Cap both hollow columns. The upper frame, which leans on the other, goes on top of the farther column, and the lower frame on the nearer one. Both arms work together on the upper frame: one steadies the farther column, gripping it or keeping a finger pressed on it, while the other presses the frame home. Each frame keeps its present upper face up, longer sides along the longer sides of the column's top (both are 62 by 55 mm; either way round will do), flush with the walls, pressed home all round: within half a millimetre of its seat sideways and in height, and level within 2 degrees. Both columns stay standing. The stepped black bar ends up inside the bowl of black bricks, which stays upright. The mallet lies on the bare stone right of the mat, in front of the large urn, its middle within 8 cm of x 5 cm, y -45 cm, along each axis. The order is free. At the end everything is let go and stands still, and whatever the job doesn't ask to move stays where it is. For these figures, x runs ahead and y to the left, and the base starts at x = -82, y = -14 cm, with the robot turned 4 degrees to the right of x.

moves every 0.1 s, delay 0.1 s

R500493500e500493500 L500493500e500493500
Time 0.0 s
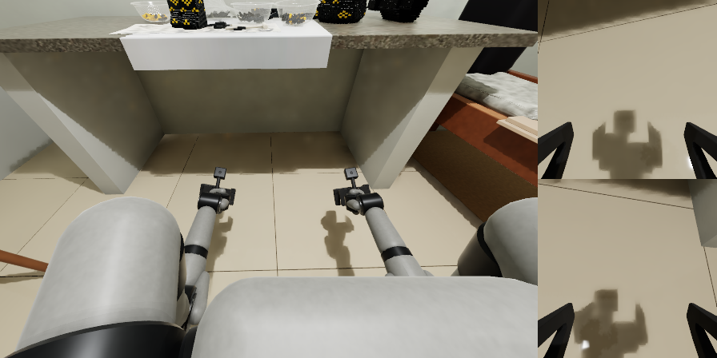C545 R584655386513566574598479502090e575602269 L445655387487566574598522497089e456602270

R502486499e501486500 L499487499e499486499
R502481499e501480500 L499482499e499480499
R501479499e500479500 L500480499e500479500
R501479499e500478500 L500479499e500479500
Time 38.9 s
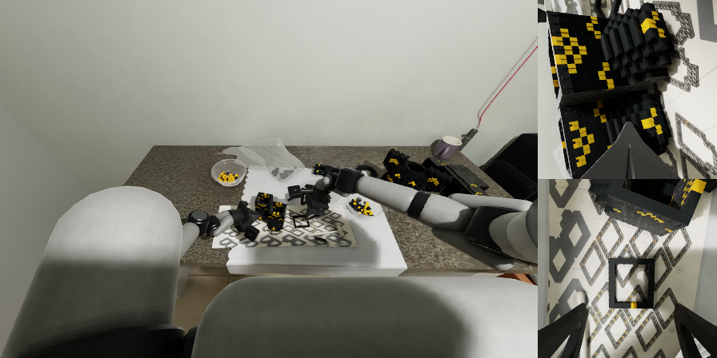C545 R534651358468595497490500600069e595569290 L491659361573552544463585463000e437591271

R496521500501501494500 L499504497
R494527499500500494500 L499503497
R497527499500501496500 L499503497
R496524497 L499503497
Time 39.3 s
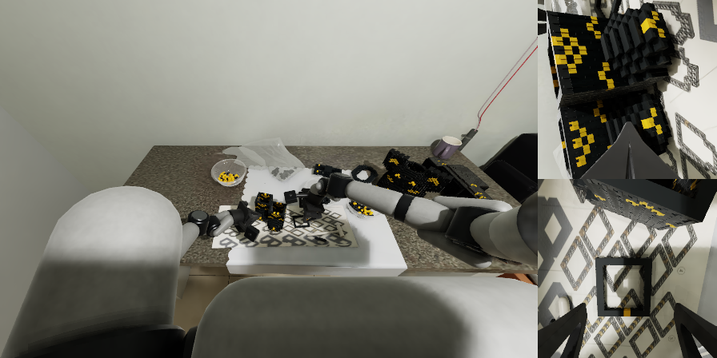C545 R533659359476597499491499600069e590572292 L491659361573552544463585463000e437591271

R498519497 L499503497
R499515498 L499504497
R499507500 L499504497
R499502500 L499503497
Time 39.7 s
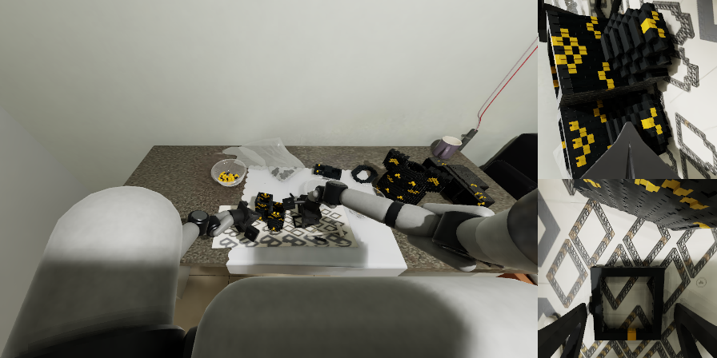C545 R533666358477597498492500600069e587575292 L491659361573552544463585463000e437591271

L499503497
L499503497
L499504497
L499504497
L499504497
L499504497
R499501499 L499503497
R499501498 L499504497
R499501498 L499504497
L499503497
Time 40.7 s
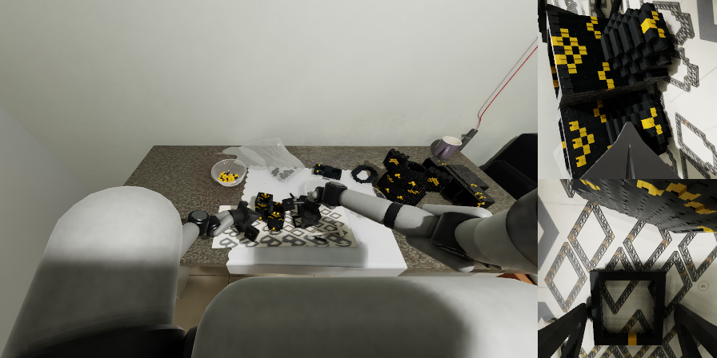C545 R532667358476597499492499600069e587576292 L491659361573552544463585463000e437591271

L499503497
L499503497
L499503497
L499504497
L499503497
L499504497
R500500500500499501460 L500499500
R501500500500499500460 L502494503
R500493499500501500460 L500488496
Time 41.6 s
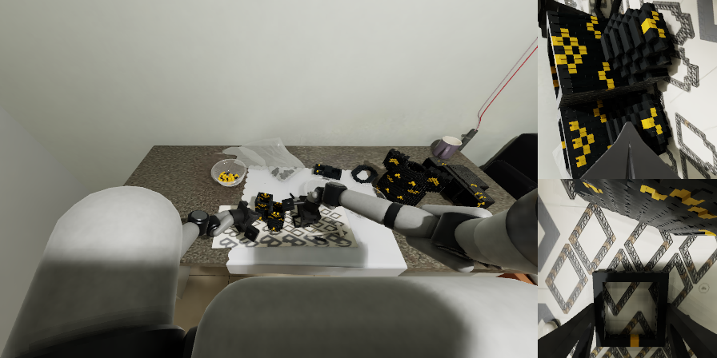C545 R532667358476597499491499600054e587576292 L491659361573552544462584462000e437591270

R501486500500502500460 L498482488
R499474500499503501460 L501480485
R502466501499505500460 L508480486501500498500
R502456502500505500490 L522484489
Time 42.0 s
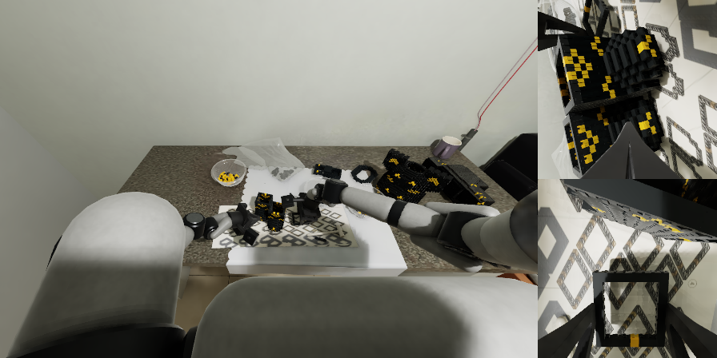C545 R531660359475597501495498600054e589574292 L492655354572555542460583461000e432589265

R502452499499505500490 L530489492
R496459500498506500490 L530491495
R488467503498507500490 L525492497502500498500
R470481505498508501490 L514497503
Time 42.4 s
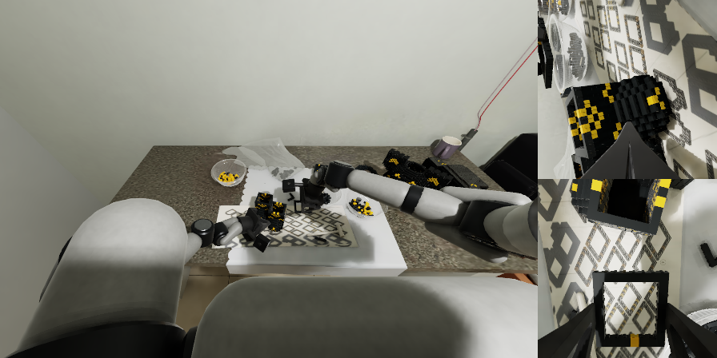C545 R531643360477597504505498600054e592568293 L501655349573555541460583460000e432590261

R453491507499508502490 L507501505
R447496510500507502490 L502500507
R451499511500507501490 L501497507
R460499509500506500490 L502494508503500498500
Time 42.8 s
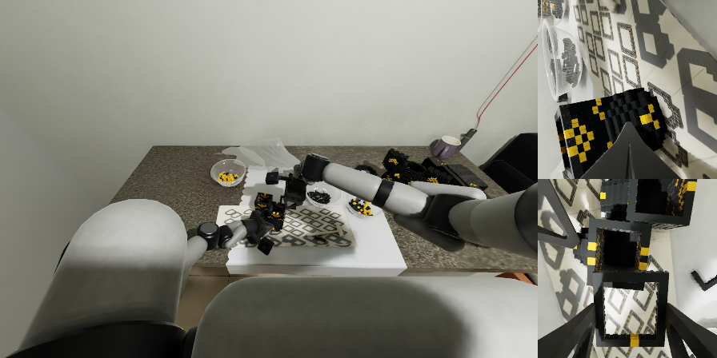C545 R516640362476597504517500599054e581570298 L503658348572556541459582460000e434592261

R467498507500505501490 L503494507502500498500
R483502503500503501490 L503494506502500498500
R494505499 L502494506502500498500
R502507497 L501496504
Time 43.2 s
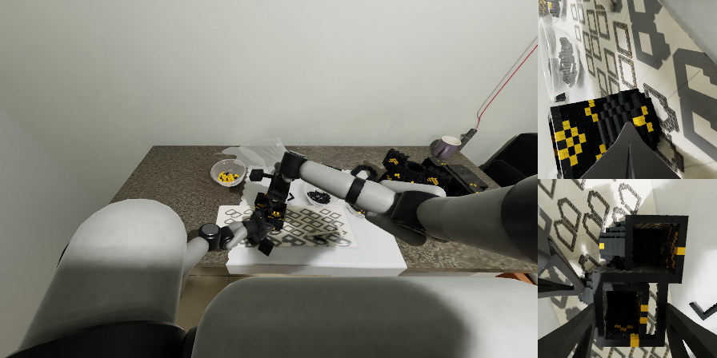C545 R504640364475597505522500598054e571573301 L504660348572555541460583460000e435593261

R505507496 L500497503
R506506496 L499498502
R506506496 L499498502
R503503498 L499499501
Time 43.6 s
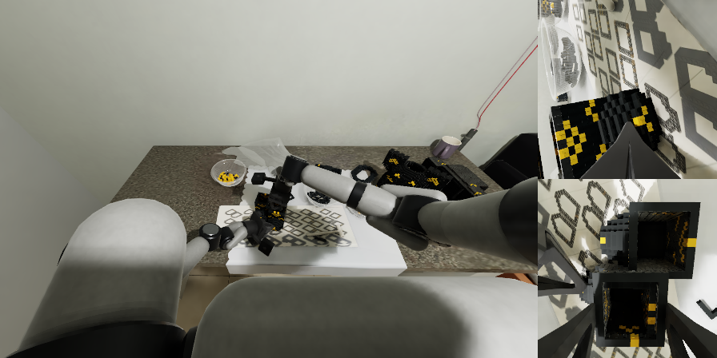C545 R506643363476597505523500597054e572574300 L504660349573554542460583461000e435593261

R502501499 L498501500
hold
hold
hold
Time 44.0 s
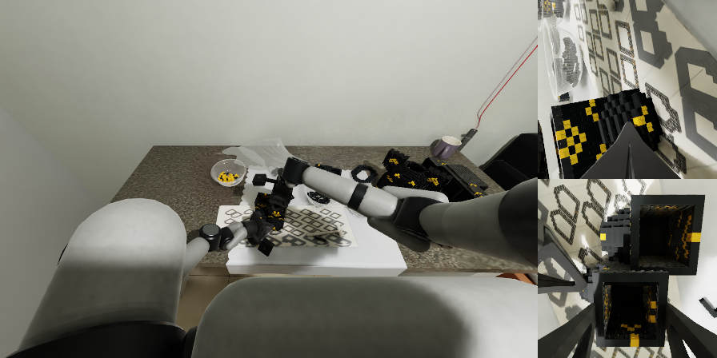C545 R506644362476597505524501597054e572575300 L504660349573553542461584462000e435593261

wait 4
R501501499500501500490
R502503499
R503504499500502499490
R504504499
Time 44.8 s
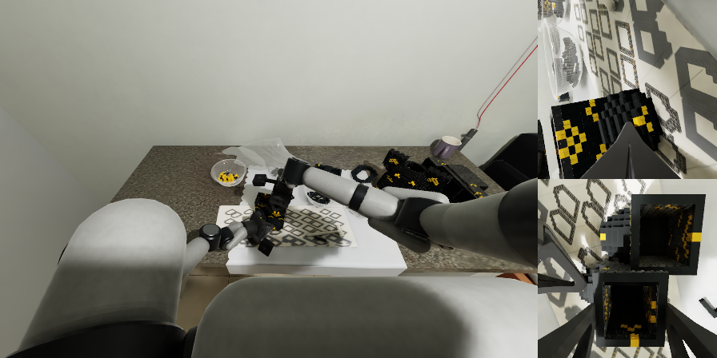C545 R507644362476597506524500597054e573575299 L504660349573553542461584462000e435593261

R503503499
R503503499
R503503499
R502503499
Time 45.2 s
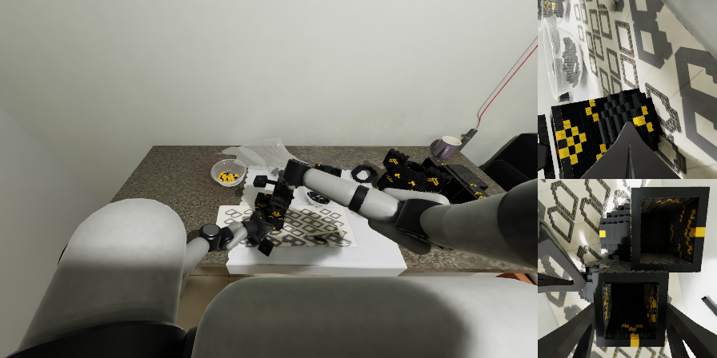C545 R507645362477597506525500597054e573575299 L504660349573553542461584462000e435593261

R502503498
R503503498
R503503499
R502502499499501500490
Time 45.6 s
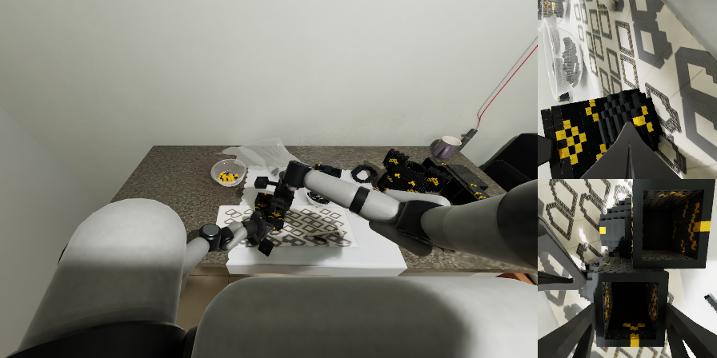C545 R508646361477597506525500597054e573576299 L504660349573553542461584462000e435593261

R503504497
R504507495498501499490
R507510493497502498490
R507512492496502499490
R507511493496502499490
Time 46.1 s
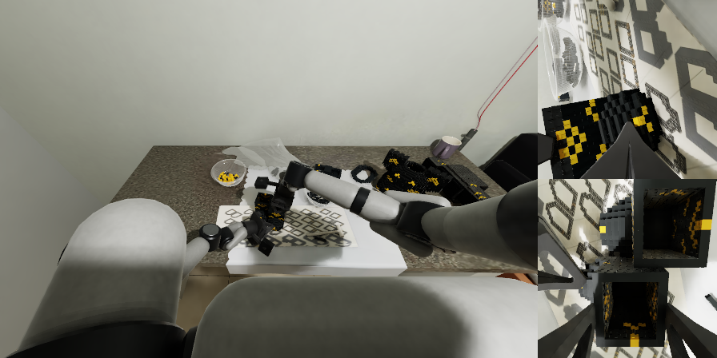C545 R508646361477597506525500597054e573576298 L504660349573553542461584462000e436593261

R507511493497502499490
R506511492497501498490
R506511492497501498490
R506511492497501499490
R506511492497501498490
R506511492497501499490
R506511492497501498490
R508513490496501498490
R510516488494502498490
R511519486494502498490
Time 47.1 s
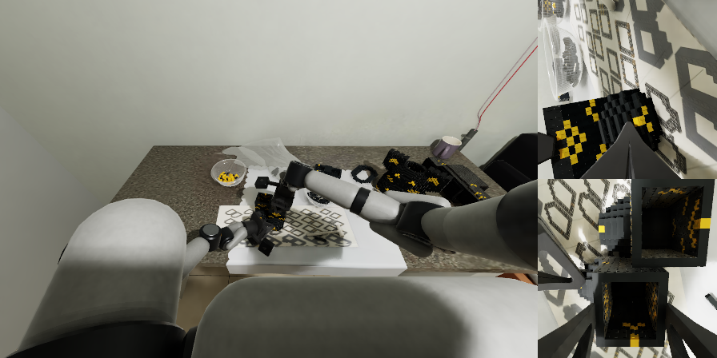C545 R508647361477597506526500597054e573576298 L504660349573553542461584462000e436593261

R513520486493502497490
R514521484493502497490
R515523483493502497490
R515523483493502497490
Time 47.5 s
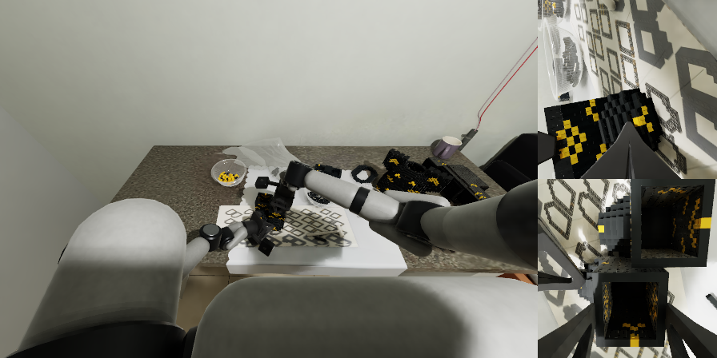C545 R509647361477597506526501597054e573576298 L504660349573553542461584462000e436593262

R515522483493502497490
R515523483493502497490
R515523483493502497490
R515522483493502497490
R515523483493502497490
R515522483493502497490
R515522483493502497490
R511517487495502497490
R508512490496501498490
R505508493498501499517
R502503496499501499517
R501501497499500500515
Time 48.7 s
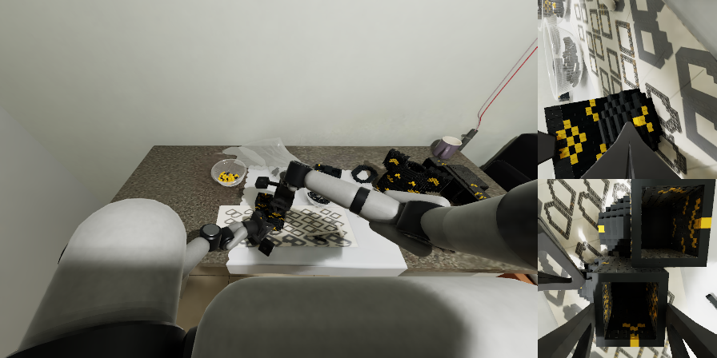C545 R509647361477597505526501597061e573576298 L504660349573553542461584462000e436593262

R498495501
R499490500
R499484500
R505479498500499500500 L500494501
